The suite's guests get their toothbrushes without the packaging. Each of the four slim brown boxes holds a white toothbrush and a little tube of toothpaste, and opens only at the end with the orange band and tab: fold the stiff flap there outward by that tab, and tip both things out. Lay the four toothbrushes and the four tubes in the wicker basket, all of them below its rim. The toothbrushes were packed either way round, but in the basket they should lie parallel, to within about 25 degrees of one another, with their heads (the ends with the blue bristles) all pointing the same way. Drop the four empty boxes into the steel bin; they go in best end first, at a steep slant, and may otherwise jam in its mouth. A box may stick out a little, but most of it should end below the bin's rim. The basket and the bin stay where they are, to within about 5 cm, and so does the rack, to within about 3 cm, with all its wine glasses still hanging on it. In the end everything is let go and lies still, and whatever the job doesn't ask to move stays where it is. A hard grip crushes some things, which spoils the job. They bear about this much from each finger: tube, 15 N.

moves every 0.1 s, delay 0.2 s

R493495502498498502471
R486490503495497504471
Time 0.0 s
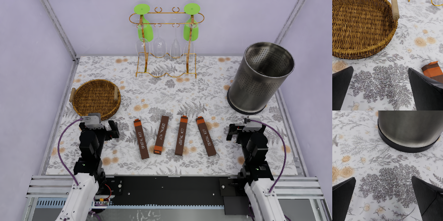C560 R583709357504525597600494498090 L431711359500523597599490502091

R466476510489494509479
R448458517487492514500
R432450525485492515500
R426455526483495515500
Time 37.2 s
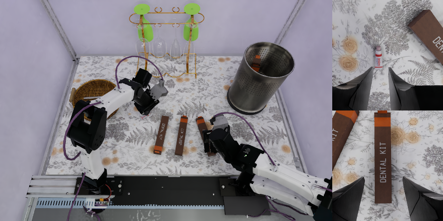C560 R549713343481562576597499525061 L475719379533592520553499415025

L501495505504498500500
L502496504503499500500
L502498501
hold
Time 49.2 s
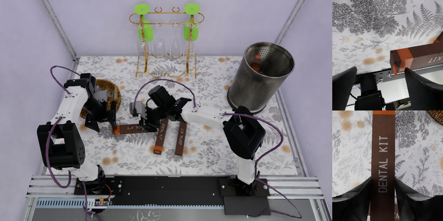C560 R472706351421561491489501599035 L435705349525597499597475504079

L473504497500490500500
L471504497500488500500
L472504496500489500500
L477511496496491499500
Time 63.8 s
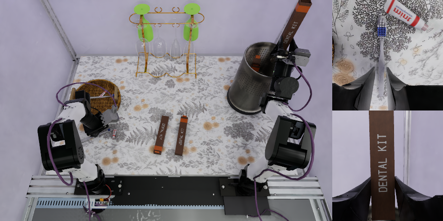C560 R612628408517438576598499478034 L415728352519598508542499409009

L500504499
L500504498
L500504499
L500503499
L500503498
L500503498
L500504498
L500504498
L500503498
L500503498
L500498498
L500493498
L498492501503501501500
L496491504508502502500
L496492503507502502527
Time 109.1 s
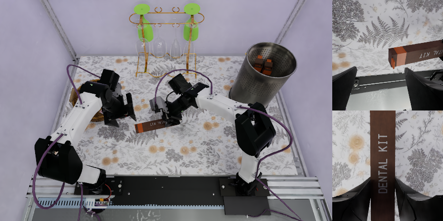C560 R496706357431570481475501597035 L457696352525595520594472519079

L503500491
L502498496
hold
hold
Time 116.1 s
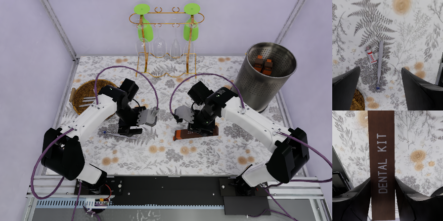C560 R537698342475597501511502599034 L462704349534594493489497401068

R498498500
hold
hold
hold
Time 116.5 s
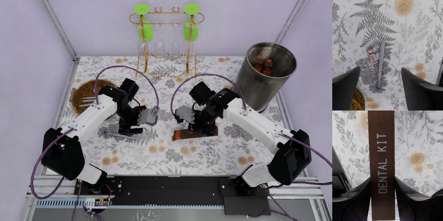C560 R537697342472596502510501600034 L462704349534594494490498401068

hold
hold
R506495503502504502490 L494504500502501501460
R511489506505508504490 L488507501504501502460
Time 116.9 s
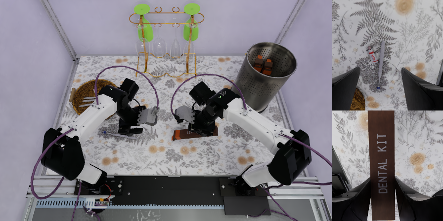C560 R537698342472596502510501600034 L462704349534594494490498401068

R525472516513518511490 L472519503509503504468
R535456524520527517490 L457530503513505506495
R545442532527535522490 L447536506515506507500
R548435536531539525490 L447536511517507508500
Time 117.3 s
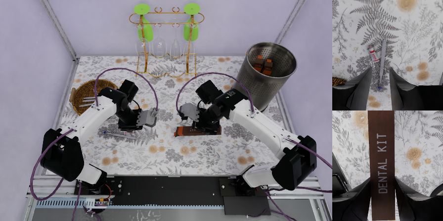C560 R543692345466593514523493597034 L457709349531595498489501401026

R549435538532539526490 L462532513512508507500
R548436541533539527490 L475530512506508506500
R548434543534536528490 L487526510500507504500
R547431546537534528490 L491529506494505504500
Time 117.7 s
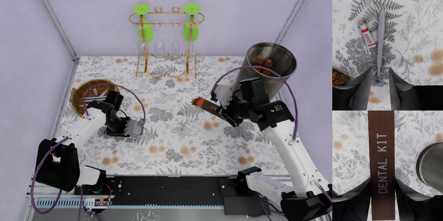C560 R562672354462571559564474573034 L444718351525597507485511402026

R546427546540531527490 L493530499491503504500
R546423546542529525490 L494526497490502503500
R544422544543525523490 L495519498492501502500
R544421542544523520490 L496514498494501502500
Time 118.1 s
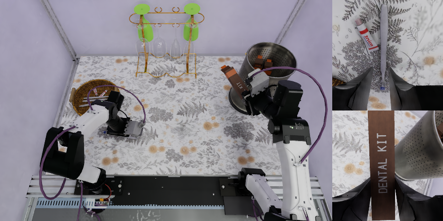C560 R578656365478538590590473534034 L443726352521598499482504402026

R543422539544520517490 L496508500497501501500
R544421535544519515490 L496503501
R546423533543519513490 L497502501
R548428530542519512490 L497502500
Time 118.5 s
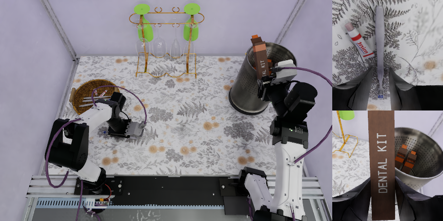C560 R589642374492506599598481509034 L443729352520598495481499402026

R545440528540517509490 L496502500499500500474
R544449525538515507490 L496502499499500500474
R538465522533512505490 L497502499499500500484
R533476520528510504490 L498502499499501500491
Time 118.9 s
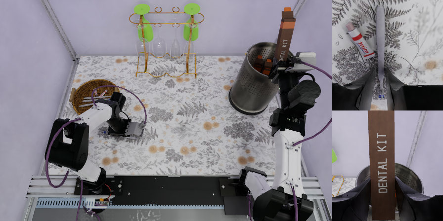C560 R602629387509472596599491488034 L443729352520598495481499402009

R525488516523508503490 L499502498499501500491
R520496514519507503490 L499502498499500500491
R516501510515505502490 L499501498
R513503508512504502490 L499501498
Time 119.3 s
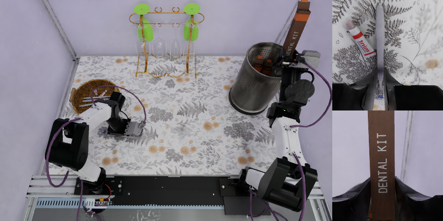C560 R610629395515458589598495481034 L442729353520598495480499402009

R510498503510504502490 L499501498
R508493500508504502490
R507491498507503503490
R506493498506503503490
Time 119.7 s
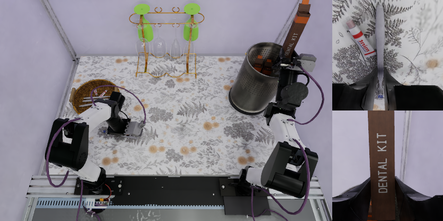C560 R611632397516453587598496480034 L442729353520598495481499402009

R507495499504503503490
R507497500504503504490
R506499501502502503490
R505500502501502503490
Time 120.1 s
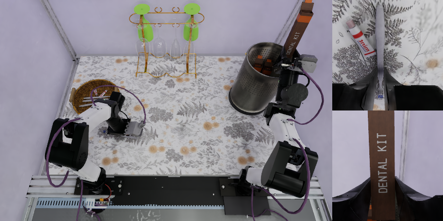C560 R612630396517450585598496478034 L442729353520598495481499402009

R502500501
hold
R500498500
R499498500
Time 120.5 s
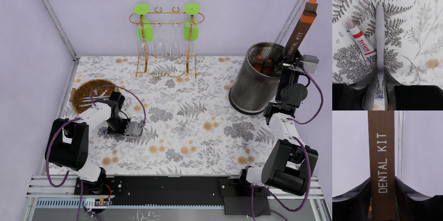C560 R614631397521450584597500476034 L442729353520598495481499402009

R499498500
R499498500
R499498500
R499498500
R499498500
R499498500
R499498500
R499498500
R499498500
R499498500
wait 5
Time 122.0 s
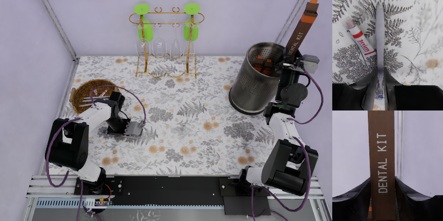C560 R614630397521450584597500475034 L442729353520598495481499402009

hold
R499499500501499499528 L498493501
R499499500501499499528 L497485503
R500499500501500499524 L489466503499490502491
L483448503499480503491
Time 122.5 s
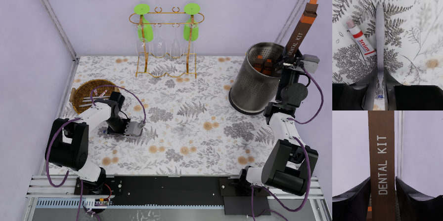C560 R614630397521450584597500476060 L441729353520598495482498402009

L476449497498459505491
L471456487497442507491
R498503496498500501500 L471466490496430507491
R495508492494499502500 L473471501496423507491
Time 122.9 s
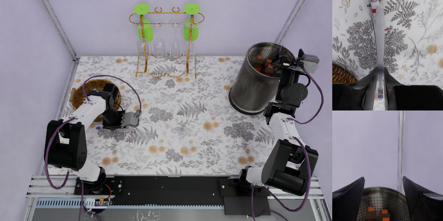C560 R614630397520449584597500476061 L437719356519598499503498400009

R488517482487498504500 L476471521499420506491
R481527473481497506500 L478474531500418506491
R476539467474496507500 L479478533501418504491
R474553469469494508500 L480478533503417503491
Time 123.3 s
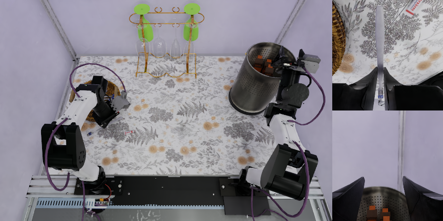C560 R611628392520452585597500477061 L427711359510599507573497432009

R475567474463494509500 L480476535506417502491
R475578477460494510500 L480474538508417502491
R474583476457494509500 L479474547510417501491
R473579472457494508500 L477475555511417500491
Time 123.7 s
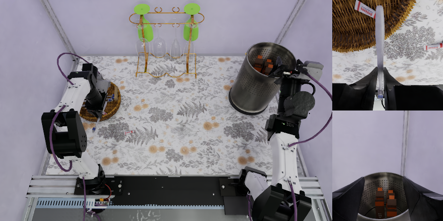C560 R604631379518469593598501481061 L422706369500599512600500502009

R472573465457493506500 L475478565512421499491
R470565459459493505500 L474480571513424500491
R468564454459493503500 L480495557511437500491
R467566452458493502500 L486508539508449501491
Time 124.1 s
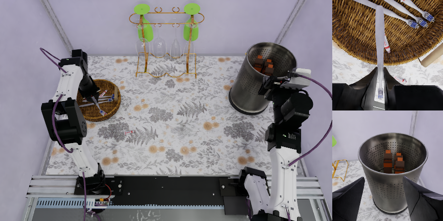C560 R596645372514498599599502486061 L416702386491598517578497562009

R475560458462495501500 L493520514505464501491
R486552464468498499500 L495524507505473503491
R497539474478501498500 L496528501505475504491
R502527483485502498500 L496527499506474504491
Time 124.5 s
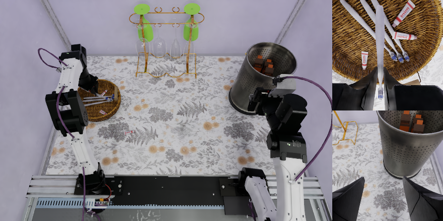C560 R584658359502532595600502497061 L413710397484598513540495592009

R503517490491502498500 L497523498507464506491
R503510494495502498500 L498519496508455507491
R503506496496501498500 L499509498509455507491
R503505497497501498500 L498501500509459507491
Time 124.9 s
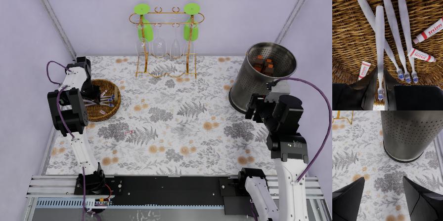C560 R584664356503542591600502496061 L413724392481598503512500599009

R502504497498501498500 L499491505509472507491
R502502498 L499488506508483507491
R501502499 L499488506506491506514
L499488505505495506510
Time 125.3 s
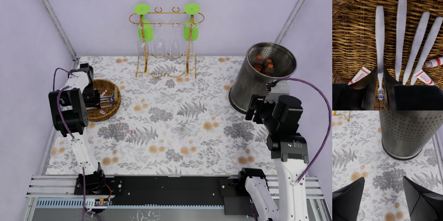C560 R585665355504544590600501495061 L412727391479598498483498598009

L499488504505497506509
L500488501503499506500
L500489501503499505500
L500489502503500503500
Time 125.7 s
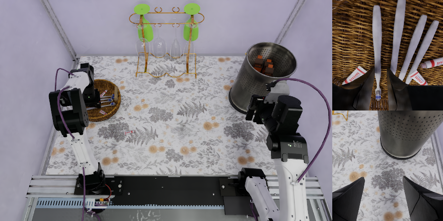C560 R585665355505544590600500495061 L412727392476597500477494597019

L499482500503500502500
L500477498
L509467489499516498500
L518459481496531496500
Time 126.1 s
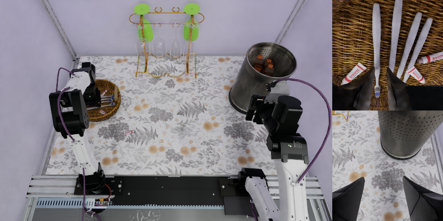C560 R585665355505544590600500495061 L412723392472596503477490597019

L530467476494552494500
L539479474493567492500
L545495472493577492500
L547508469492582493500
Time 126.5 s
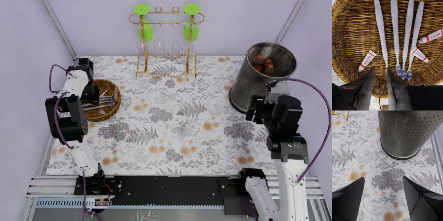C560 R585665355505544590600500495061 L417712387475596510509492599019

L547511473495585494500
L546507479500586494500
L545504483504586494500
L544503484507586494500
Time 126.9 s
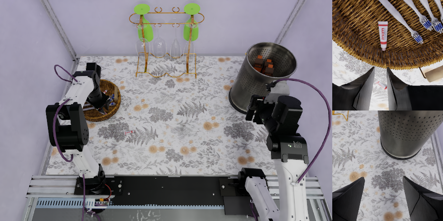C560 R585665355505544590600500495061 L427714375487598513566499575019

L543504484510586495500
L543504484512586496500
L544504485515586496500
L545503487517585496500
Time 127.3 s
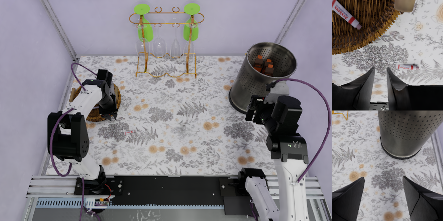C560 R585665355505544590600500495061 L439716365504598519600496497019

L546504488519584496500
L547504488521584495500
L543503491520573495506
L538502495518562494506
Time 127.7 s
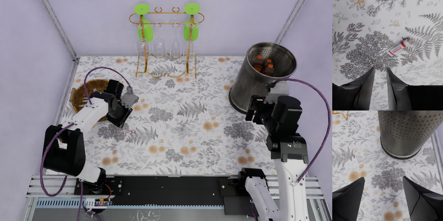C560 R585665355505544590600500495061 L447717358518596522576500435019

L529500502513542494505
L522500506508526493500
L517500507504515493500
L515501505502510493500
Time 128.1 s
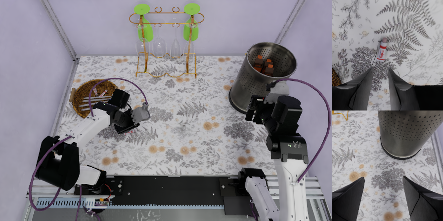C560 R585665355505544590600500495061 L453718355530593522533511406025

L514501504501508493500
L513502503500507493500
L512501502499506494500
L509502501499504495500
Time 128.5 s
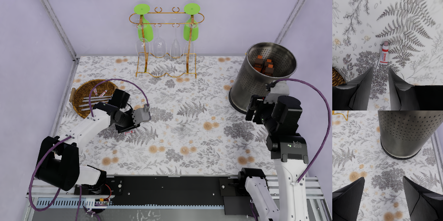C560 R585665355505544590600500495061 L455717356533592522526514404025

L507503499498503497500
L504502500
L501502499
hold
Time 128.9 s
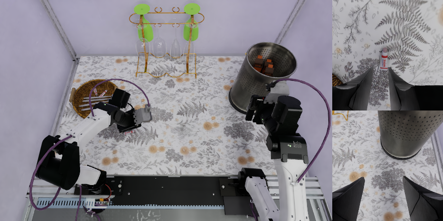C560 R585665355505544590600500495061 L457717356538590521522513403025

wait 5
L499508501496499502500
L498517501492500504500
L498525502489501505500
L498527503488501505500
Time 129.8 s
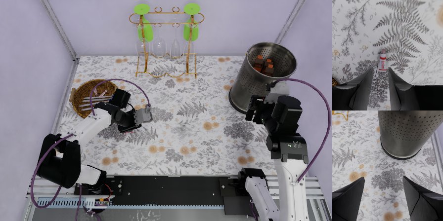C560 R585665355505544590600500495061 L458720356538591517521509403025

L499519504492501504500
L499511504495501503500
L499503503
L499499504
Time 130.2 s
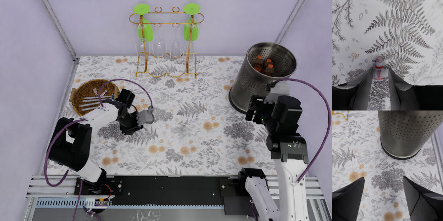C560 R585665355505544590600500495061 L457728356533594505521498402025

L499498502
L499498502
L499498502500500501495
L499498502500500501495
L499499502500500501492
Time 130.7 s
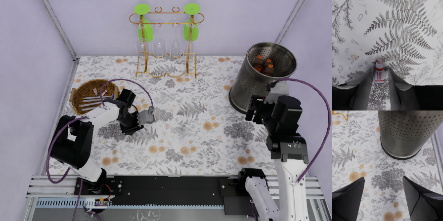C560 R585665355505544590600500495061 L458728356533594505520498402024

L498500500499500501492
L497501499499500501492
L498501499499500501493
L498500499
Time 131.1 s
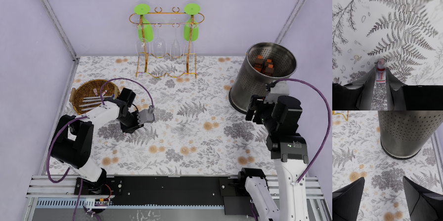C560 R585665355505544590600500495061 L458728357533594505520498402013

hold
hold
hold
hold
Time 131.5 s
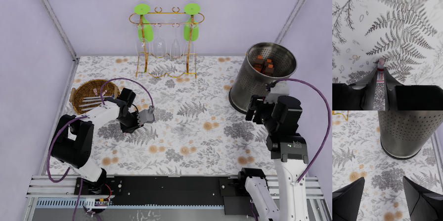C560 R585665355505544590600500495061 L457728357533594505520498402010

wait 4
L496492502
L494484503
L480468511502495500500
L468454518503491499500
L447456527506481499500
L434463533508474499500
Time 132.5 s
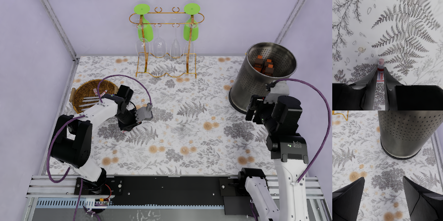C560 R585665355505544590600500495061 L452722360532595506525498403010

L427476533508470499500
L425483535508468499500
L428491539507467499500
L430500542505466498500
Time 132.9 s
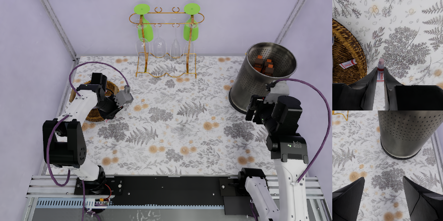C560 R585665355505544590600500495061 L429712371527593524554506416010

L446520534499472497500
L461534525495477497500
L481536514493486496500
L492532508493491497500
